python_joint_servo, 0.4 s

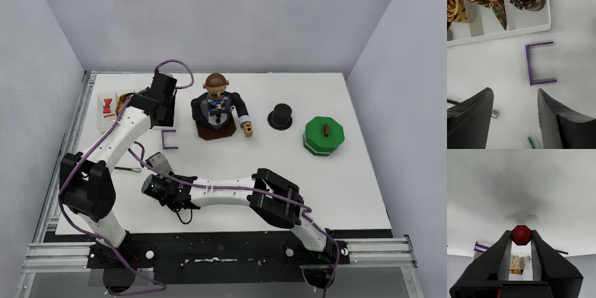R joints 74 125 92 -20 28 30, 205 180 36, 60 37 -71, -56 83 -4, 25. L joints -22 98 85 -42 -23 -13, 408 206 164, 64 17 -75, 4 -98 -19, 49. Camera -170 17 962, 50 -3 -87, -2 -100 3
right.servo_j([1.294, 2.186, 1.607, -0.351, 0.497, 0.517])
right.gripper.move(0.025)
left.servo_j([-0.385, 1.709, 1.485, -0.730, -0.399, -0.225])
left.gripper.move(0.049)

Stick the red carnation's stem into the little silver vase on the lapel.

right.servo_j([1.292, 2.150, 1.623, -0.333, 0.504, 0.518])
right.gripper.move(0.000)
left.gripper.move(0.050)
